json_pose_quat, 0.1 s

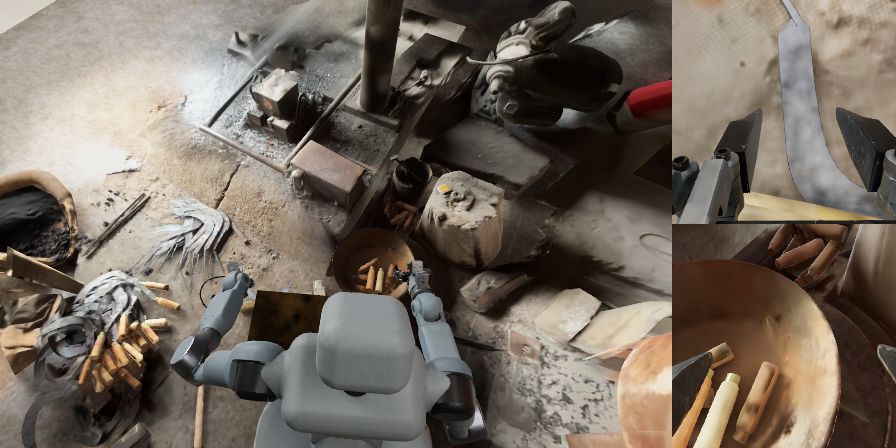R 534 -218 218, 80 10 -60, 14 -99 2, 101. L 442 480 36, 29 14 -94, 44 -90 0, 49. Camera -121 39 1639, 50 3 -87, 8 -100 1
{"right": {"position": [0.534, -0.218, 0.218], "rotation": [0.021, -0.891, -0.067, -0.449], "gripper": 0.101}, "left": {"position": [0.442, 0.480, 0.036], "rotation": [0.037, -0.960, -0.225, -0.162], "gripper": 0.049}}

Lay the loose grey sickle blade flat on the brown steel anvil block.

{"left": {"position": [0.445, 0.482, 0.020], "rotation": [0.038, -0.960, -0.226, -0.159], "gripper": 0.048}}
